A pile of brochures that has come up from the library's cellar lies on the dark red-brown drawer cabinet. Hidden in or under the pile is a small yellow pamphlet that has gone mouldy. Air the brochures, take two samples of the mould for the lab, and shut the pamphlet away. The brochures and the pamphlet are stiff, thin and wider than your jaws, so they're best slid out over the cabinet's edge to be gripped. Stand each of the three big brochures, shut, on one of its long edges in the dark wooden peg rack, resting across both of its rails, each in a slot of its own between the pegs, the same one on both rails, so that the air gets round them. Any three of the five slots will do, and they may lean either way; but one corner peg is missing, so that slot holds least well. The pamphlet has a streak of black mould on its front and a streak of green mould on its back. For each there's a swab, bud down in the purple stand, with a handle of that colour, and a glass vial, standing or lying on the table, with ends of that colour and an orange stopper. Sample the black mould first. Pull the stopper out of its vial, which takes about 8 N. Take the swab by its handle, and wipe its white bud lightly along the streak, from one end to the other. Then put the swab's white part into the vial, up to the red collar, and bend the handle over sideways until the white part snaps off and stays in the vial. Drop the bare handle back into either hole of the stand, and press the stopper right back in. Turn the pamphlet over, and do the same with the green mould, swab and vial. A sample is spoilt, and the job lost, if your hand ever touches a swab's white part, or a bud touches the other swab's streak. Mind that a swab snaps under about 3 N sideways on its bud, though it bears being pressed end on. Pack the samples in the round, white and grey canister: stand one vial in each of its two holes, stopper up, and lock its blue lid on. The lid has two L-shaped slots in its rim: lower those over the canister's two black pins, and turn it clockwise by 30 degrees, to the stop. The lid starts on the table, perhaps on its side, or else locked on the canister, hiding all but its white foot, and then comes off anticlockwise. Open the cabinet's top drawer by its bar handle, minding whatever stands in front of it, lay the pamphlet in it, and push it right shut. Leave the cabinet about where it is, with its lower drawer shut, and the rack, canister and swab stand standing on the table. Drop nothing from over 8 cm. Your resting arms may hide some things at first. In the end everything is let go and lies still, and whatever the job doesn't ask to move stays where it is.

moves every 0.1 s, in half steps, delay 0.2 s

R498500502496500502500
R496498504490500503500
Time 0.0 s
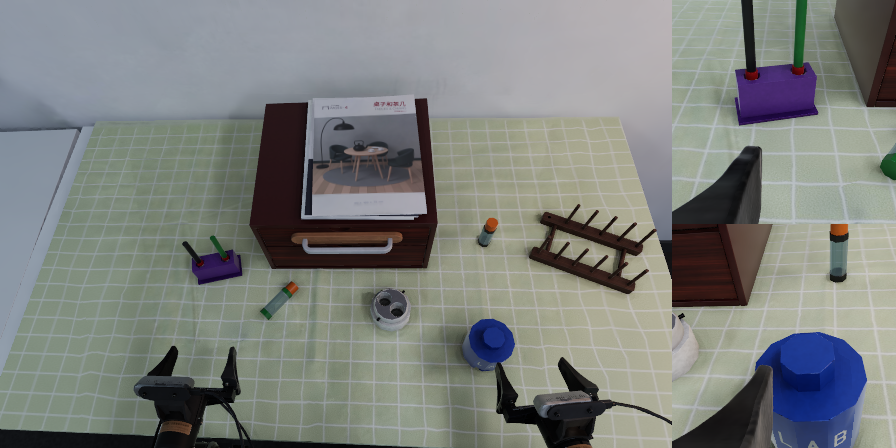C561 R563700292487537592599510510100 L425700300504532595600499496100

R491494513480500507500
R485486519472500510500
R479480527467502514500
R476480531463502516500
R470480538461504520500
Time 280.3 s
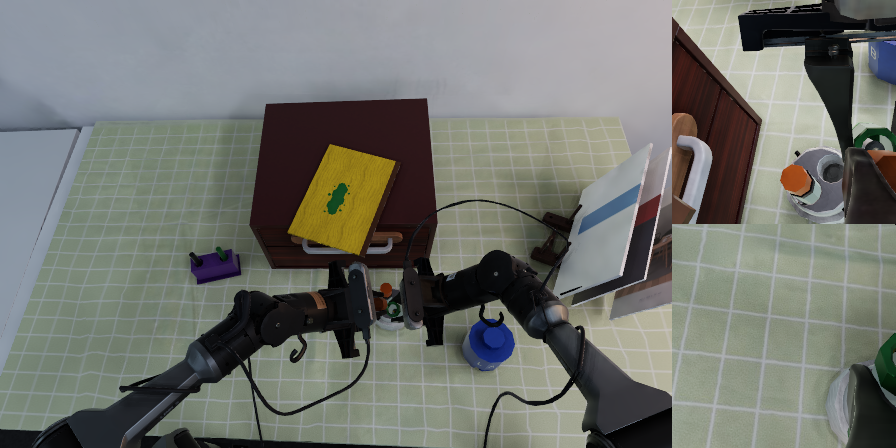C561 R509697313437577503492490599024 L505681313569566529513528405021

L508508502
L506508502
L506508502
L506508502
L506508502
L506508502
L506508502
L504506502
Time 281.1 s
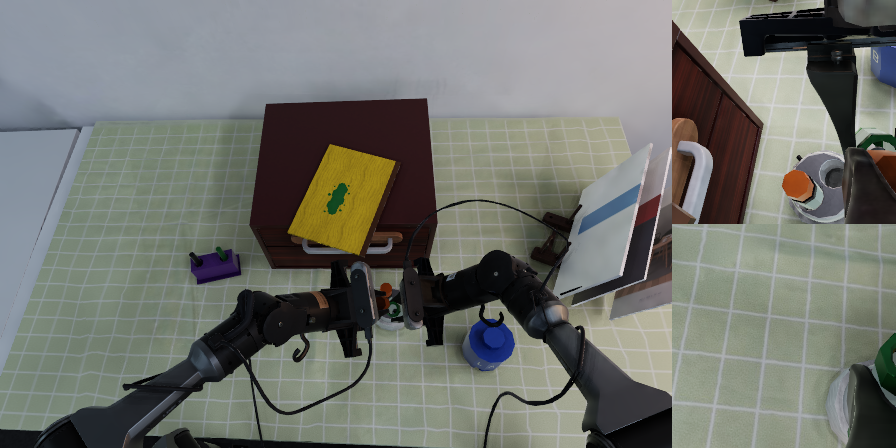C561 R509697313437577503492490599024 L506681313570566529513528405021

hold
hold
hold
hold
L502502502
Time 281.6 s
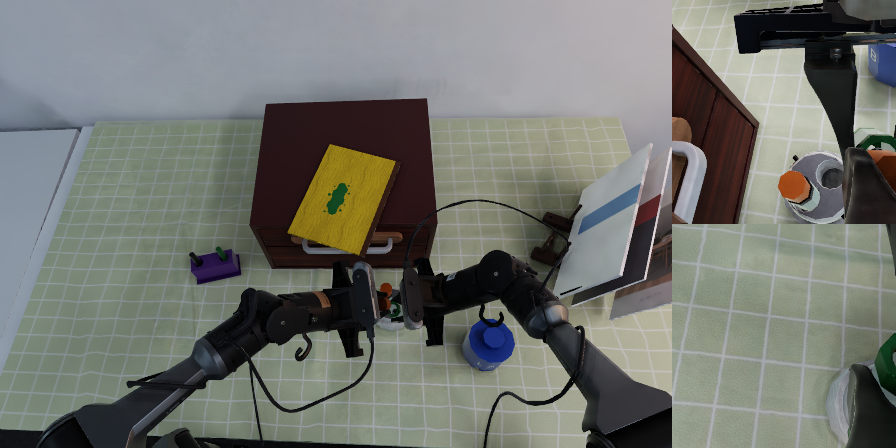C561 R509697313437577503492490599024 L506683313570566528513527405021

L506504504502500502490
L508508504
L508512502502500504490
R498498502 L506512500500500504490
R498496502500500502490 L504510500
R498496502 L502508498
R496496500 L502508498498500502490
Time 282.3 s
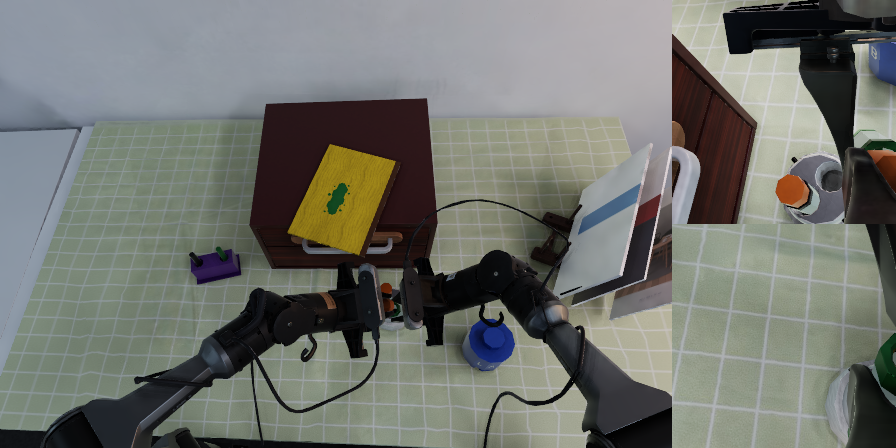C561 R509697313436577503492490599024 L508685313569567528512527405021

R496496500 L500510496
R496494500 L500510494
R496494502 L502512492
R496494502 L501512488
R496494502500502502490 L499514486
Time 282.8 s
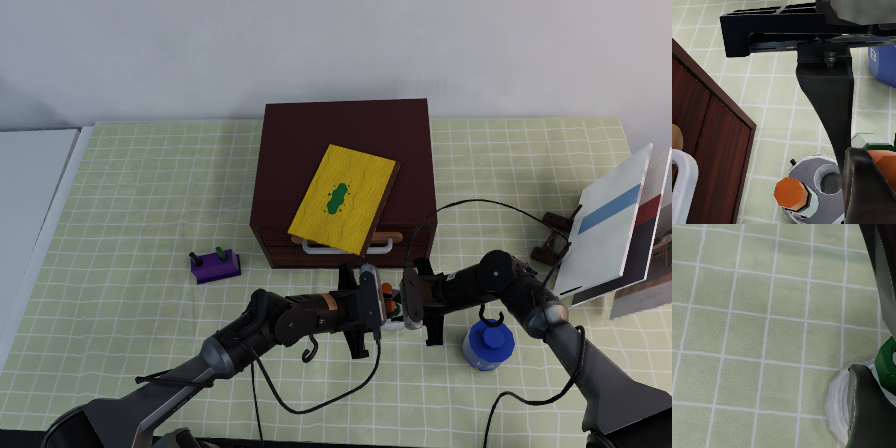C561 R509697313436577503492490599024 L508685313569567528512527405021

R496494504 L499514484
R496494504 L499514484496502504490
R496492504502502504490 L499514482496502504490
R494492504 L497512482494504504490
R494492504 L497514482492504502490
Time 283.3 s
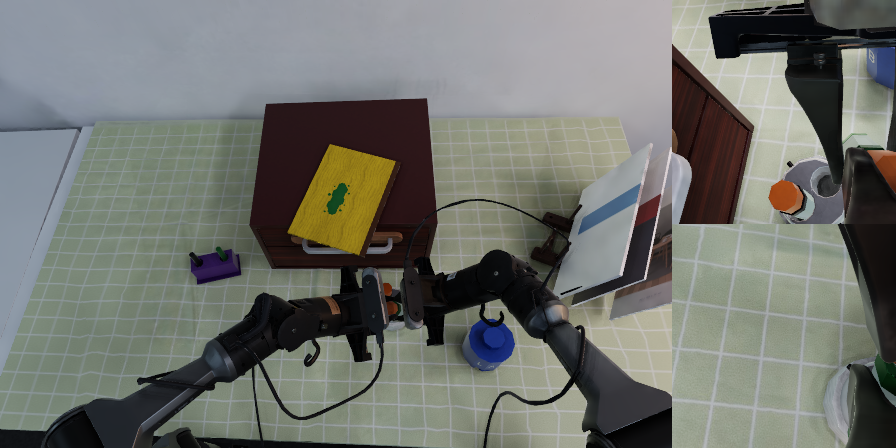C561 R509697314437578503492489599024 L509685312569567529513528405021

R494492502 L497514486488508503490
R494492502 L497514490482510501490
R494492500 L498516492476512501490
R492490500 L498516496474512501490
R492490498498500504490 L498520496474512501490
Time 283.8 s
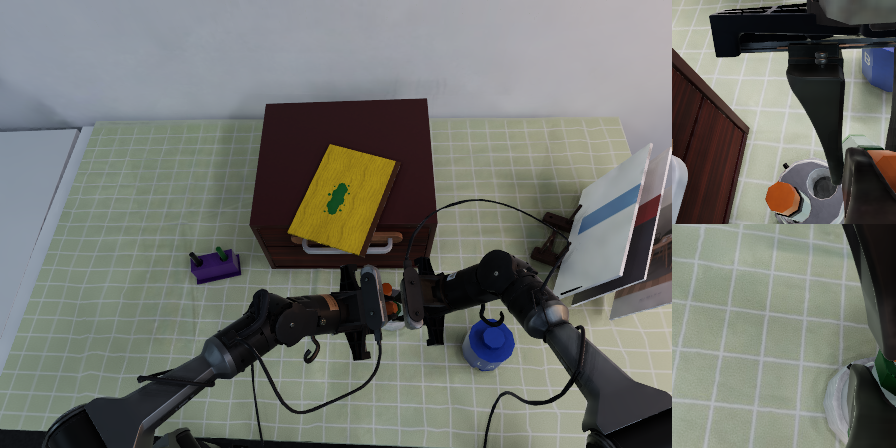C561 R509697314437578503492489599024 L509685312570567525512524404021

R492490496 L498524494476512503490
R490486497498500506490 L498530492482510505490
R486480497498498508490 L497536490486508509490
R482476497501498510490 L495542486489506511490
R478470497501498512490 L493548486489506511490
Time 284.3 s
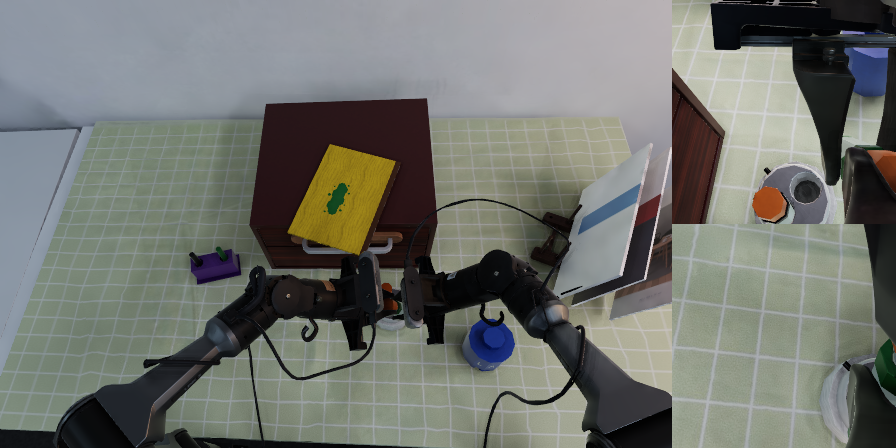C561 R510697314437578504493489599024 L509685313573567515508513401021

R476464497501498514490 L493550486489506511490
R472458498503498514490 L493552484489506513490
R474458499503500514490 L493546484489506511490
R474458499503500514490 L491542482489506511490
R474458499505498514490 L491542482489504511490
